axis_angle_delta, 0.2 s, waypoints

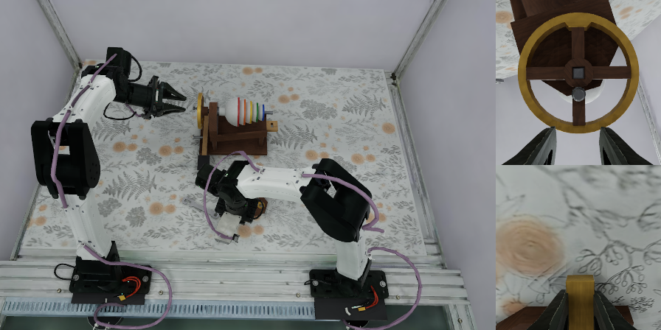R 177 -13 19, 7 -3 -100, 28 96 -1, 15. L 429 148 196, 14 -89 -44, 96 1 29, 30. Camera -188 -18 956, 49 -2 -87, 1 -100 3

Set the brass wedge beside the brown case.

right position: 0.1 0.3 1.1; rotation: 0.96 0.29 0.01 0.7; gripper: 0.5
left position: 0.0 0.0 0.0; gripper: 3.0
